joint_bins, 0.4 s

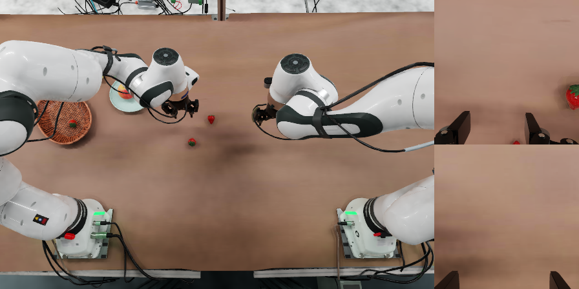R joints 30 -1 16 -140 -1 139 47, 329 -183 139, 1 -3 -100, 1 -100 3, 89. L joints -21 16 -21 -130 9 144 -54, 393 160 84, 0 -1 -100, 7 -100 1, 60. Camera -81 16 1024, 35 1 -94, 0 -100 -1

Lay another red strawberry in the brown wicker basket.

124 115 121 116 132 126 114 255 114 145 129 155 134 116 120 171
